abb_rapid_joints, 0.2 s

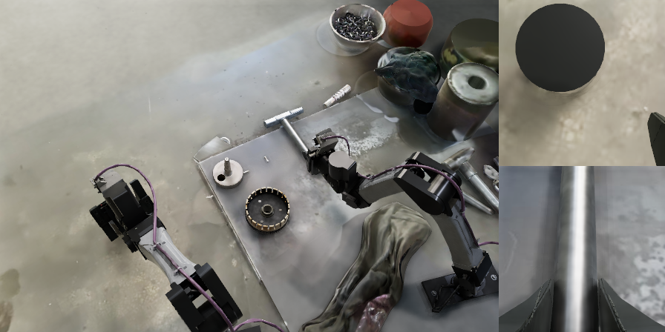R joints 35 132 66 54 22 4, 501 -53 36, 96 21 -19, 22 -98 0, 25. L joints 25 86 57 -9 -1 0, 375 511 134, 71 35 -61, 44 -90 -1, 86. Camera -193 311 1219, 50 -13 -86, -24 -97 0
T_ROB_R: MoveAbsJ [35.4,132.0,65.6,54.3,22.3,4.5], vmax, fine, tool0;
T_ROB_R: g_MoveTo 24.6;
T_ROB_L: MoveAbsJ [25.2,85.7,57.4,-9.4,-1.2,-0.3], vmax, fine, tool0;
T_ROB_L: g_MoveTo 86.5;

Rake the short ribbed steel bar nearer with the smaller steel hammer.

T_ROB_R: MoveAbsJ [39.1,128.4,53.9,54.3,24.7,8.3], vmax, fine, tool0;
T_ROB_R: g_MoveTo 0.0;
T_ROB_L: g_MoveTo 86.7;
